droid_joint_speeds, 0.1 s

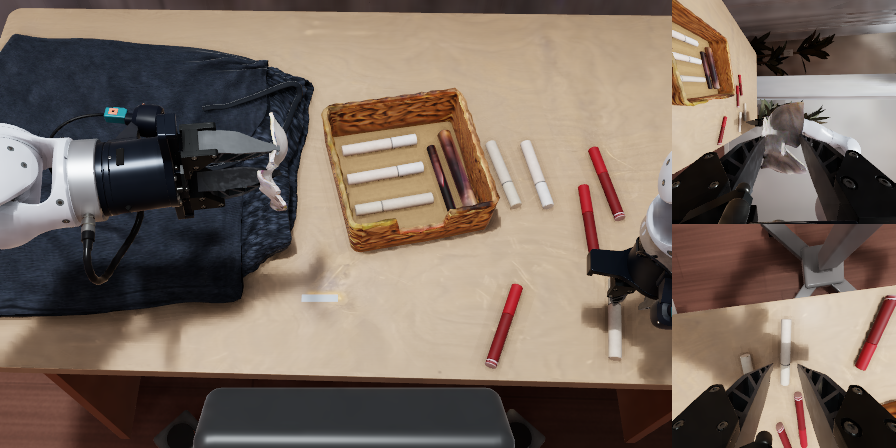R joints 36 -53 -89 -104 -22 -24 14, 340 -327 60, 0 0 -100, 16 99 0, 27. L joints 8 -22 21 -98 -144 42 -35, 391 74 270, 14 -99 -8, 1 -8 100, 38. Camera 8 3 851, 48 1 -88, 0 -100 -1

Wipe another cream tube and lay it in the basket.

[-0.02, 0.01, -0.01, 0.00, -0.02, 0.01, 0.00, 0.66, 0.00, 0.00, 0.00, 0.00, 0.00, 0.00, 0.00, 1.00]
